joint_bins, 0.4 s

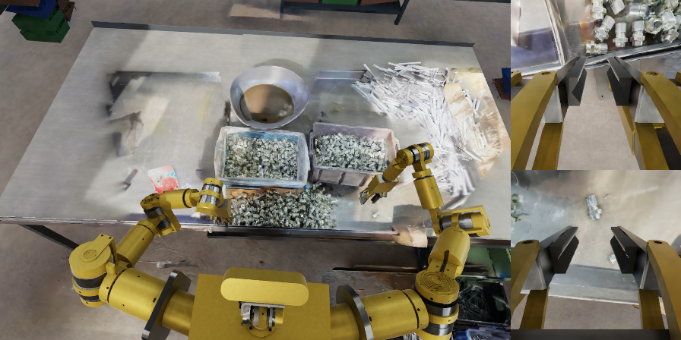R joints -41 40 64 -79 56 113 13, 491 -463 61, 0 0 -100, 17 -98 0, 39. L joints 27 86 -28 -97 -63 117 -87, 335 177 64, 0 -1 -100, -14 -99 1, 24. Camera -91 15 1313, 49 3 -87, 8 -100 1

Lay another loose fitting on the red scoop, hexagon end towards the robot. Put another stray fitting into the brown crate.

132 132 123 139 123 122 100 111 128 128 128 136 132 124 124 101
